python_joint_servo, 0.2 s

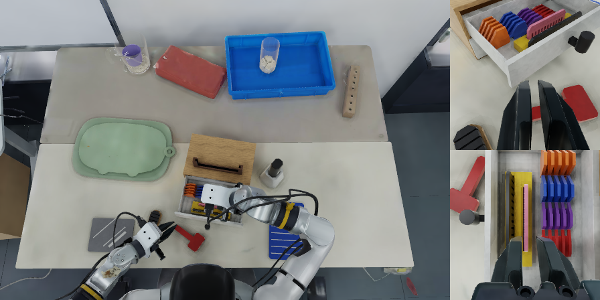R joints -86 -55 62 -20 69 67 27, 258 -21 117, 9 45 -89, 99 -17 1, 11. L joints 32 71 1 -43 -48 6 -16, 203 111 97, 60 -69 -41, -76 -65 -1, 6. Camera 56 -44 1085, 35 1 -94, 1 -100 -1
right.servo_j([-1.506, -0.954, 1.090, -0.341, 1.207, 1.178, 0.467])
right.gripper.move(0.011)
left.servo_j([0.558, 1.234, 0.011, -0.744, -0.837, 0.102, -0.282])
left.gripper.move(0.006)

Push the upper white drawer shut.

right.gripper.move(0.010)
left.servo_j([0.572, 1.222, -0.002, -0.753, -0.825, 0.095, -0.281])
